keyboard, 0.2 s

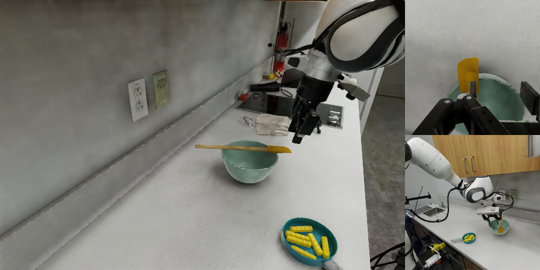R 257 317 605, -14 99 8, -11 7 -99, 57. Camera 482, 1 47 88, 100 -1 0

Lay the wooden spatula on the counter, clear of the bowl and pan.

> a9 f6 w3 q1 x1
